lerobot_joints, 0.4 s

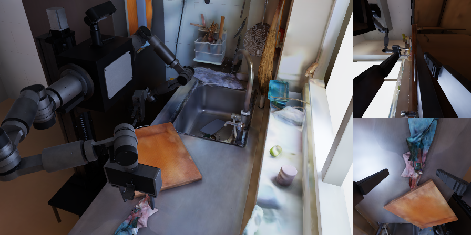R joints 3 32 6 -89 96 96 119, 385 -441 90, 0 10 -100, -100 -3 0, 92. L joints -137 -89 -84 -103 83 108 -36, 101 58 20, 25 -97 -1, -1 1 -100, 49. Camera 701 -946 822, -28 78 -56, 94 34 0
{"right_j1.pos": 2.7, "right_j2.pos": 31.5, "right_j3.pos": 6.1, "right_j4.pos": -88.9, "right_j5.pos": 96.3, "right_j6.pos": 95.7, "right_j7.pos": 119.5, "right_grip.pos": 100, "left_j1.pos": -137.0, "left_j2.pos": -89.4, "left_j3.pos": -83.6, "left_j4.pos": -102.7, "left_j5.pos": 83.0, "left_j6.pos": 107.8, "left_j7.pos": -36.2, "left_grip.pos": 54}

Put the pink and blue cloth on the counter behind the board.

{"right_j1.pos": 2.8, "right_j2.pos": 30.9, "right_j3.pos": 5.8, "right_j4.pos": -89.9, "right_j5.pos": 96.0, "right_j6.pos": 95.4, "right_j7.pos": 123.0, "right_grip.pos": 100, "left_j1.pos": -137.0, "left_j2.pos": -89.4, "left_j3.pos": -83.6, "left_j4.pos": -102.7, "left_j5.pos": 83.0, "left_j6.pos": 107.8, "left_j7.pos": -36.2, "left_grip.pos": 55}
